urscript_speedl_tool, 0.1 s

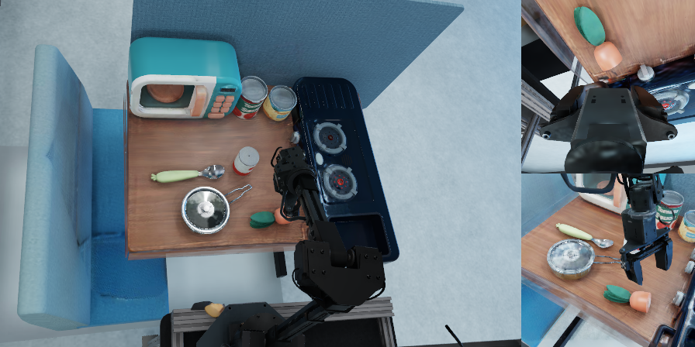R 317 786 301, 40 91 -12, 27 1 96, 52. Camera 893, 27 88 39, 96 -30 0

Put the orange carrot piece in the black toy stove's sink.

speedl(in_tool([0.005, -0.003, 0.094, -0.98, -0.46, -1.34]), a=5)
rq_move(0)
